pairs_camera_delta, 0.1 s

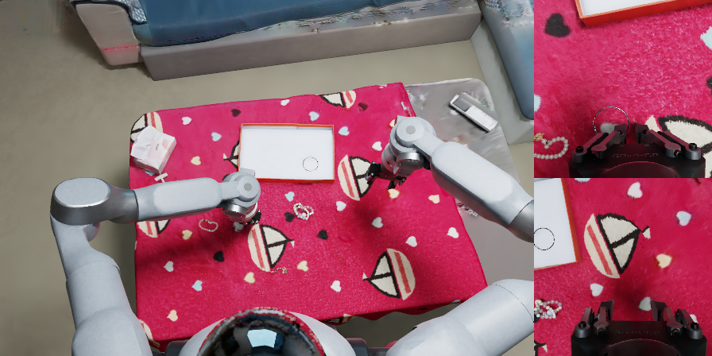R 306 20 1187, 2 34 94, 98 18 -8, 49. L -61 137 1314, 2 34 94, 98 17 -9, 13. Camera 1292, -2 -34 -94

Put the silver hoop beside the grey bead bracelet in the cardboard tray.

R: position x=+0 y=+0 z=+0 rotation rx=+0.0 ry=+0.1 rz=+0.0 grip=+1 | L: position x=-1 y=+1 z=+2 grip=-13
